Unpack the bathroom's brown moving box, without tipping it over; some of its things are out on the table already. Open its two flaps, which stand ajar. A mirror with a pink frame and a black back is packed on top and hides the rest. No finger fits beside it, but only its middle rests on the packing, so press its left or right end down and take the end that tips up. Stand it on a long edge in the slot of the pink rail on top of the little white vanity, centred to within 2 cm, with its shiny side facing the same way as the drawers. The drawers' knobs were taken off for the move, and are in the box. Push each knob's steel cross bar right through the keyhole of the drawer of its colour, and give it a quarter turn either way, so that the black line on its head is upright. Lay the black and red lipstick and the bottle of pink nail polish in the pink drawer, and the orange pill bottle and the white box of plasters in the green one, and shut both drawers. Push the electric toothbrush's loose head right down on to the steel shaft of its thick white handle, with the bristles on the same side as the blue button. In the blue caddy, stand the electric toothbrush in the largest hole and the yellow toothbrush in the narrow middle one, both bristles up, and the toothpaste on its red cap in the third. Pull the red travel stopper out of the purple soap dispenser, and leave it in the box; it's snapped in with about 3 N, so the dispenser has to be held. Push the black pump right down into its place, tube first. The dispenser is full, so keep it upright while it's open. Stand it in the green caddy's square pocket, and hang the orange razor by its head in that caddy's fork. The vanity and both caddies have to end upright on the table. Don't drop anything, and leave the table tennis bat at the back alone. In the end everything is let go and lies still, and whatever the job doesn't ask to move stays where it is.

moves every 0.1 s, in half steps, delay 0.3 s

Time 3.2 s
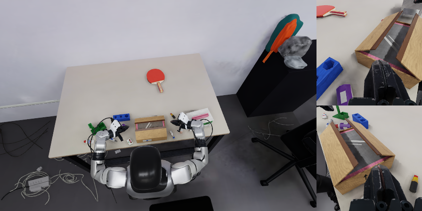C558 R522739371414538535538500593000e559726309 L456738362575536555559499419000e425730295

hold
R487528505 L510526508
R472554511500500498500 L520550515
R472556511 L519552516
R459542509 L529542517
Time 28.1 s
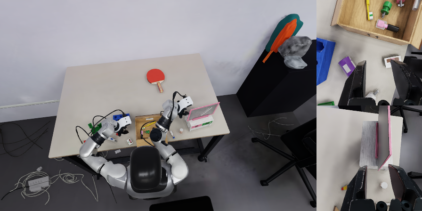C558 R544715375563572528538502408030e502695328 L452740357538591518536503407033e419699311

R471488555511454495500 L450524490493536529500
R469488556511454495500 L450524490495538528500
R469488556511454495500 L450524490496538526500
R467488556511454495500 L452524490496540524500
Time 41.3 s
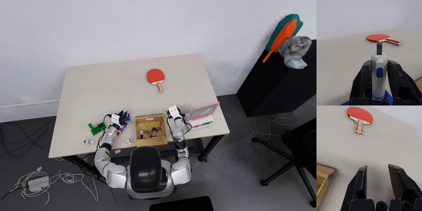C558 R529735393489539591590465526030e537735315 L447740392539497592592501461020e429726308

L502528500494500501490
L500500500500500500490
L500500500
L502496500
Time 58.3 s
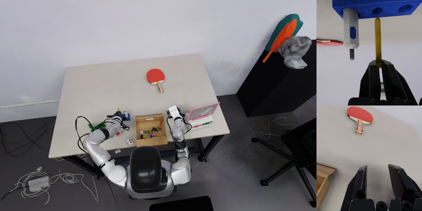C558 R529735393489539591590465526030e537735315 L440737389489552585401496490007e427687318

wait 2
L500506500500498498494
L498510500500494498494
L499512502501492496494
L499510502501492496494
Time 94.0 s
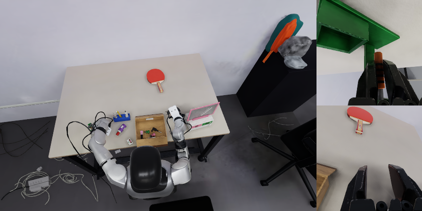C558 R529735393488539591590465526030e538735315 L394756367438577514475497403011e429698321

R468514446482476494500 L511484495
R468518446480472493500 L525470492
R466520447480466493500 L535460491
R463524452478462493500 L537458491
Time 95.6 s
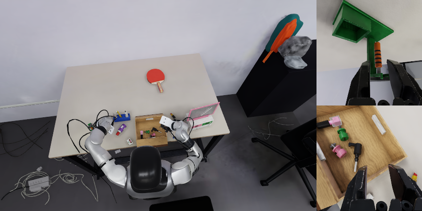C558 R509745368443573537531477592030e553726316 L401748366438577514475497403023e427691319

R486518487486462493500
R486518487486462493500
R486520487484462494500
R484518486484460496500
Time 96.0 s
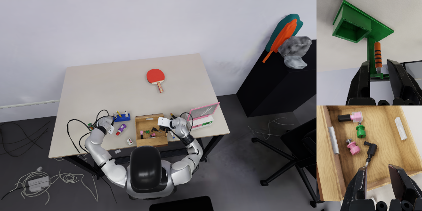C558 R506748366440578517506483598030e552723319 L401748366438577514475497403023e427691319

R492512492489474499500e494476518
R494510493491478498500e496474517
R492510492491478498500
R488510493489478499500
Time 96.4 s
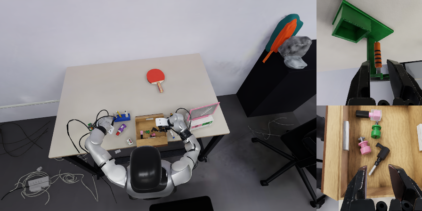C558 R503751364442581499485490598030e549720323 L401748366438577514476497403023e427691319

R490510492489476499500
R490508494491476498500
R490508494491476498500e473478522
R495504497494486500500e485480514
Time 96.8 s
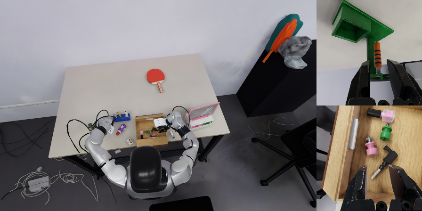C558 R501753362445583485469496595030e546716327 L401748366438577513476497403023e427691319

R500502498494494501500
hold
R497494503
R495492503
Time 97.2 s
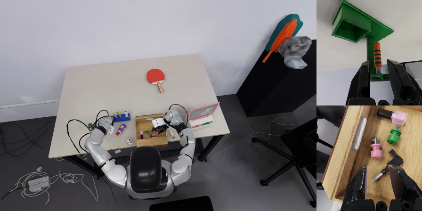C558 R500755361450583477458500591030e542714329 L401748366438577513476497403023e427691319

R495492503
R497494503
R498496500
R498496500
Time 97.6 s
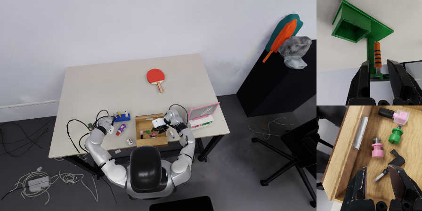C558 R500755361449583476458501591030e542714330 L401748366438577513476497403023e427691319

hold
hold
hold
hold
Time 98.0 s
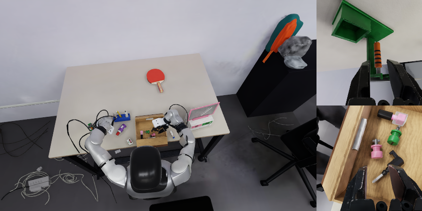C558 R500755361448582476458500591030e542714330 L401748366438577513476497403023e427691319

R491516498
R484528494
R482534492
R488534493
R490530494
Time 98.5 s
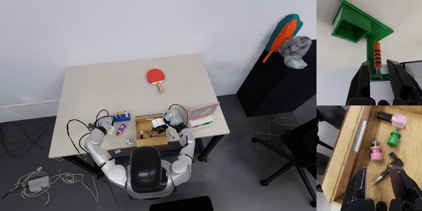C558 R498755361447581476458500591030e541715330 L401748366438577513476497403023e427691319

R495528495501498498500
R495524495e497496503
R497520497e499492504
R496518493
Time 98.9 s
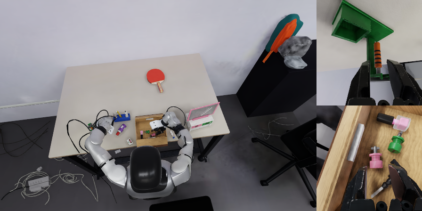C558 R495759360447581476458499591030e540716329 L401748366438577513476497403023e427691319

R497520495
R495518495
R497514495
R501510496
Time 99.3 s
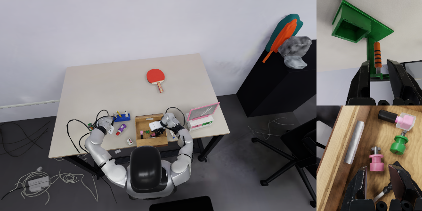C558 R494762360448582477457499590030e539716330 L401748366438577513476497403023e427691319

R503508497
R503508497
R503508497
R501506498498500499470
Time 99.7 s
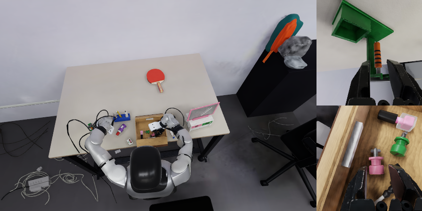C558 R494763359447582477457499590030e539716330 L401748366438577513476497403023e427691319

R501504498500500498470
R502502500500500498481
R500502498500500500481
R502502500500500500481
hold
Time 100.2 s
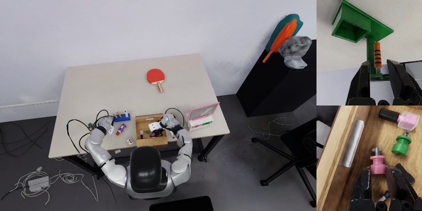C558 R494763359448582476457499590020e539716330 L401748366438577513476497403023e427691319

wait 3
R502456500
R502408500
R507394496499512502490
R513406493499524504490
R527440493497536503490
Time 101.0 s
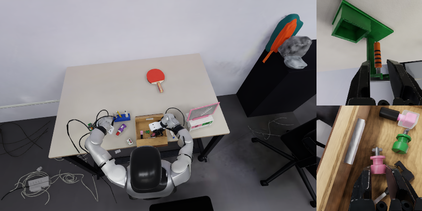C558 R496758359450583477458500591020e542714329 L401748366438577513476497403023e427691319

R530460494499540502490
R534472495499542502490e551476474
R536474497500542502490e546476472
R540478496499542502490
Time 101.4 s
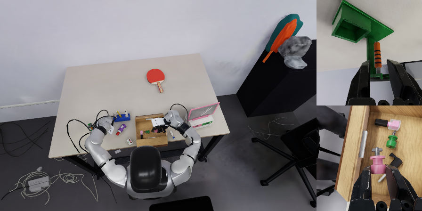C558 R501748359447583484473502596020e550709328 L401748366438577513476497403023e427691319

R538480494499542502490
R539476500500544502490
R541476500500544502490
R544478501500544502490
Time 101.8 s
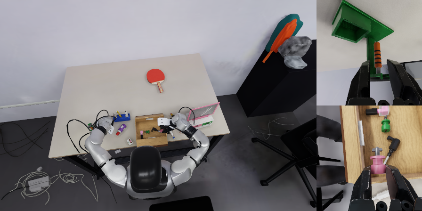C558 R510745358446584499503503600020e559705322 L401748366438577513476497403023e427691319

R546480501500544502490
R550482502500544502490
R554482503502544501490
R557484504504544501490
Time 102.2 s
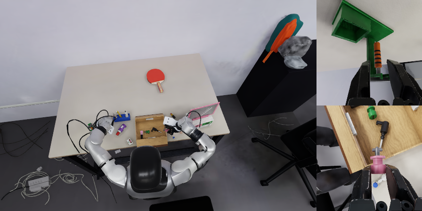C558 R519743357448585513531504595020e565704316 L401748366438577513476497403023e427691319

R559486503505544503490
R563488502505544503490
R566488506507544502490
R570492507509544502490
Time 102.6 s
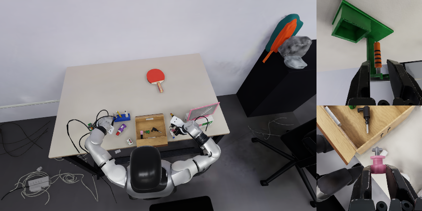C558 R530744356455586525556505583020e569703309 L401748366438577513476497403023e427691319

R574496508509544502490
R577496511511542503490
R576496515513540503490
R558492518515530502490
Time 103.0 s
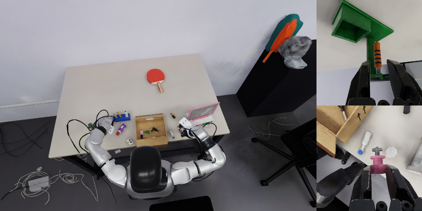C558 R544746354464586536576505565020e572702301 L401748366438577513476497403023e427691319

R553490520515526502490
R552490516513524501490e503508481
R553494513510524499490e502510483
R547492515510520498490
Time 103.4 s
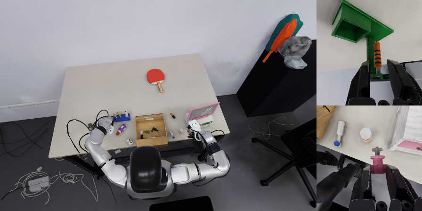C558 R555749354472585545587504548020e574702294 L401748366438577513476497403023e427691319

R541492516508518498490
R530494521508514498490
R526496520506512499490
R522498515503510497490
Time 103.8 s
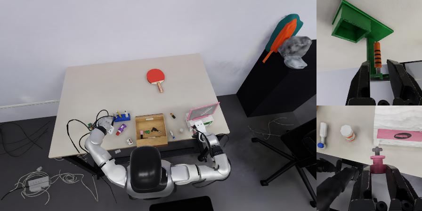C558 R562750355477583550593503537020e574703292 L401748366438577513476497403023e427691319

R523502511501510498490
R521502511501510498490
R522502513501510498490
R518500508501508498490
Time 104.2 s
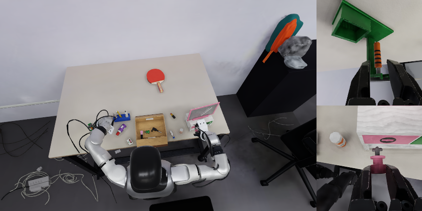C558 R565750357480582553595503532020e574704293 L401748366438577513476497403023e427691319

R514498505
R509496502
R507496502
R507496502
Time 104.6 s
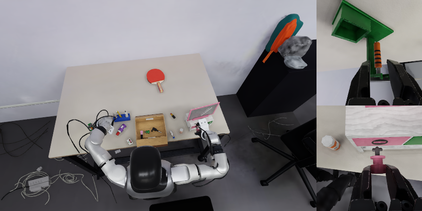C558 R567750359482582554596502529020e574705294 L401748366438577513476497403023e427691319

R507496502
R506496500
R504496501
R502496501
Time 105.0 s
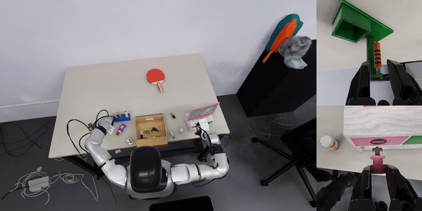C558 R567751359483582554596502528020e574705294 L401748366438577513476497403023e427691319

R503496503
R500496502
hold
hold
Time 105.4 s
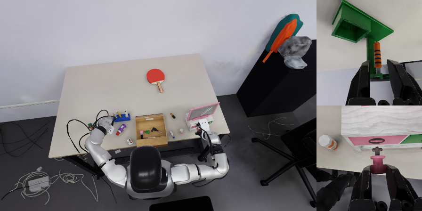C558 R567750359483582554596502527020e574705294 L401748366438577513476497403023e427691319

hold
R497500505
R494500510498498499490
R496504507
R498512500
R497510503
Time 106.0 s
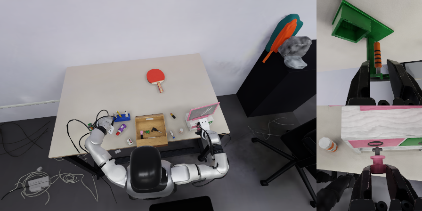C558 R567749360483581555596501528020e574705294 L401748366438577513476497403023e427691319

R495508503
R493506506
R494504508
R494502508
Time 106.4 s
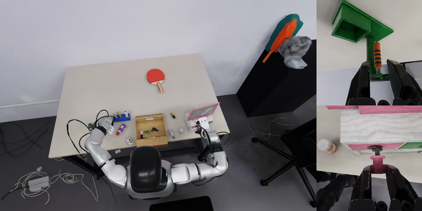C558 R568750361484583554596500528020e573705296 L401748366438577513476497403023e427691319

R494502510
R493502514
R492502517
R500500500500500500490
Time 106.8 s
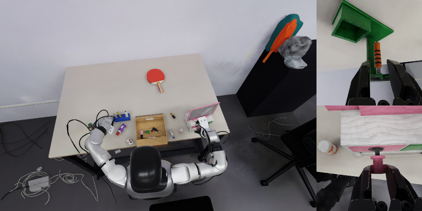C558 R567750361484583553596501528020e573706297 L401748366438577513476497403023e427691319

R500500500
hold
R495500503
R494502501
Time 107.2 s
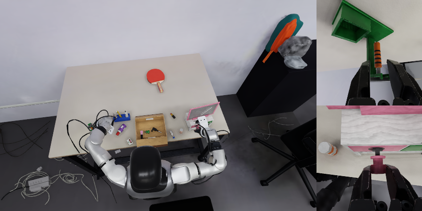C558 R567750362484584552596501528020e573706299 L401748366438577513476497403023e427691319

R494502501
R492500502
R493502504
R491500506
R492500508
R492500510
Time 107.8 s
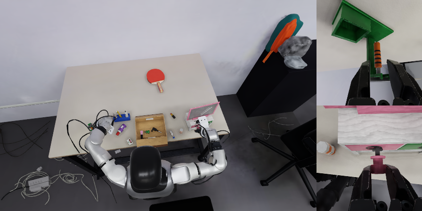C558 R567750362485584552596501527020e573706299 L401748366438577513476497403023e427691319

R500500500500500500490
hold
hold
hold
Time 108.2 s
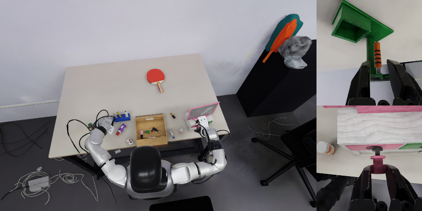C558 R567750362485585551596501526020e572706299 L401748366438577513476497403023e427691319

hold
hold
R497498503
R496498501498500507490
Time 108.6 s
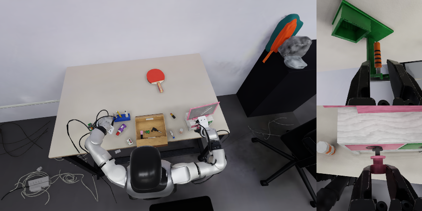C558 R567750362485584551596501527020e572706299 L401748366438577513476497403023e427691319

R496498501497500511490
R496500501502500500490
R496500501506498482490
R497498503503498489490
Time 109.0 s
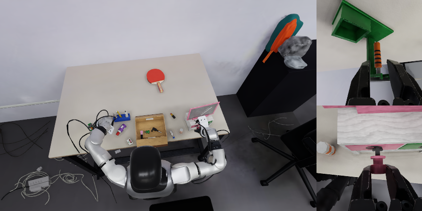C558 R567750362483585550597504526020e572706299 L401748366438577513476497403023e427691319

R499498502499498504490
R499500502498500509490
hold
hold
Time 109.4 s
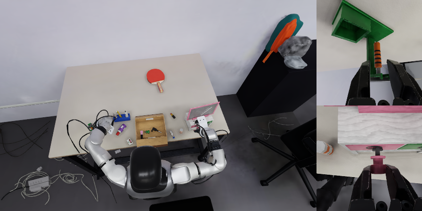C558 R567750362487585551597499526020e572706299 L401748366438577513476497403023e427691319

hold
hold
hold
hold
R499498502
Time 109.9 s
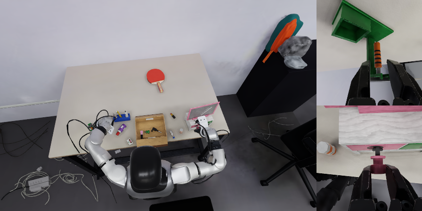C558 R567750362485585551597501526020e572706299 L401748366438577513476497403023e427691319

R497498505
R496498507
R496498509
R497500511
R495500514
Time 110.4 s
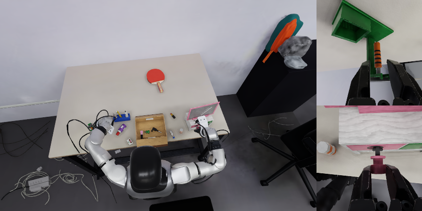C558 R567750362486585550597501526020e572706300 L401748366438577513476497403023e427691319

R494498518
R495498514
R496498509
R498498507
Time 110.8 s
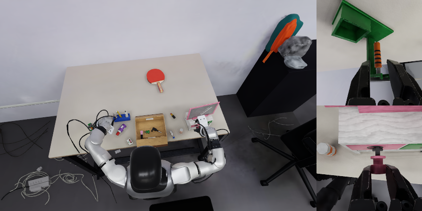C558 R566750363485586550597501526020e572706301 L401748366438577513476497403023e427691319

R498498507
R498498507
R498498507
R498498507
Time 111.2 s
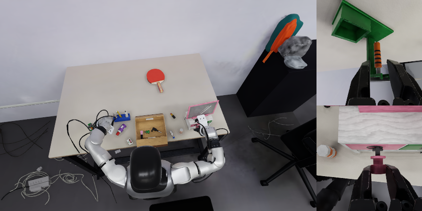C558 R566750363485585550597501526020e572707302 L401748366438577513476497403023e427691319

R498498507
R498498507509498485490
R500498506515500469490
R499498504519500460490
R499496504518500458490
R501496504518500458490
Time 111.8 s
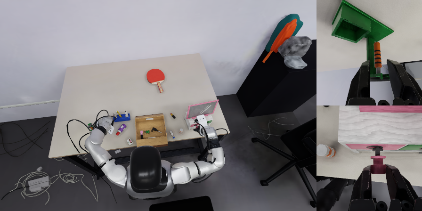C558 R567750363492585552596493527020e572708301 L401748366438577513476497403023e427691319

R500496502518500456490
R500496502518500456490
R500494500516500457490
R502496500516500457490
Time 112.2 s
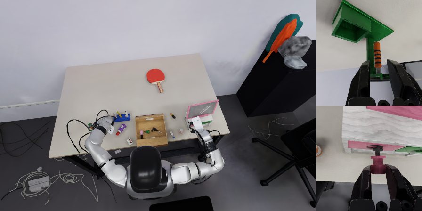C558 R567750364511580559592469525020e571711300 L401748366438577513476497403023e427691319

R502496500518500456490e493516504
R502496501517498454490e493514504
R500498500516498457490
R500498500515498455490
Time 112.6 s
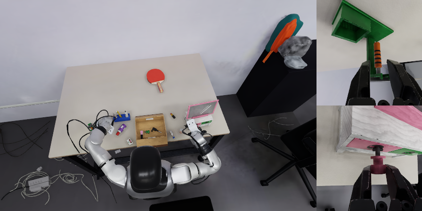C558 R567750364530568566581444520020e569716300 L401748366438577513476497403023e427691319

R500496500515500455490
R501496498515500453490
R502496493515500453490e489516505
R504496491515498453490e492512500
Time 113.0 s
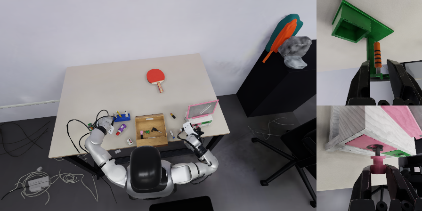C558 R568749364546552572563424514020e567720301 L401748366438577513476497403023e427691319

R507498486515500455490
R506500484515500455490
R506502482513500453490
R506500484512498451490
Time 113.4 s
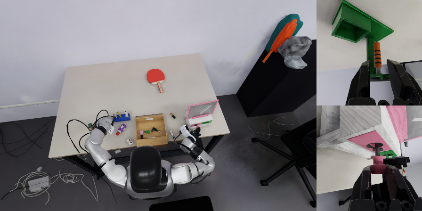C558 R568748363558528577538408504020e565724301 L401748366438577513476497403023e427691319

R504500483512498451490
R507502469508498467490
R511502456505498480490
R513500453501498489490e507508449
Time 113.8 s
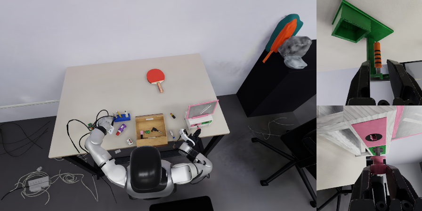C558 R569747360563504578513401495020e563727299 L401748366438577513476497403023e427691319

R507496461501496496490e506508451
R507490469
R502490483
R502494485
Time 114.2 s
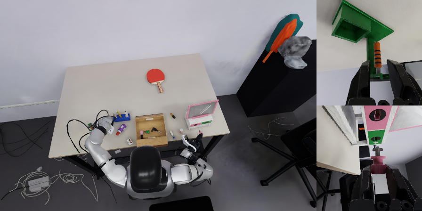C558 R572749352563499578505400495020e564729293 L401748366438577513476497403023e427691319

R502498483
R503500481
R504498483e497506474
R504498483e497506472
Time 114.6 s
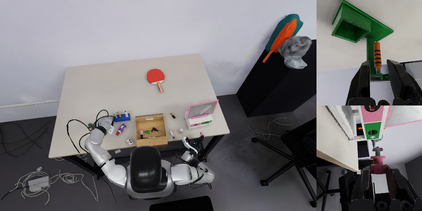C558 R573748349562498578505400494020e564729289 L401748366438577513476497403023e427691319

R502496483
R501496487
R498500490
R497500495
